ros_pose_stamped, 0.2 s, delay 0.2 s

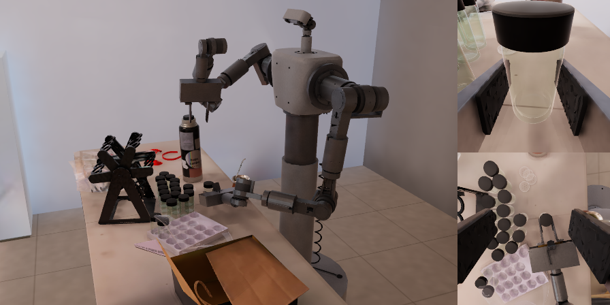R 424 -124 383, 1 -23 -97, -99 12 -4, 62. L 393 -84 53, 8 -96 -28, -100 -9 1, 37. Camera 939 1680 916, -32 -88 -34, -94 34 0
right_pose: {position: {x: 0.4239, y: -0.1245, z: 0.3825}, orientation: {x: 0.656, y: -0.746, z: 0.090, w: 0.075}}
right_gripper: {position: 0.0617}
left_pose: {position: {x: 0.3929, y: -0.0843, z: 0.0526}, orientation: {x: 0.591, y: -0.539, z: 0.440, w: 0.408}}
left_gripper: {position: 0.0365}

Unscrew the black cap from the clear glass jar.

right_pose: {position: {x: 0.4204, y: -0.1142, z: 0.3822}, orientation: {x: 0.653, y: -0.747, z: 0.098, w: 0.071}}
right_gripper: {position: 0.0603}
left_pose: {position: {x: 0.3930, y: -0.0841, z: 0.0524}, orientation: {x: 0.591, y: -0.539, z: 0.440, w: 0.408}}
left_gripper: {position: 0.0277}
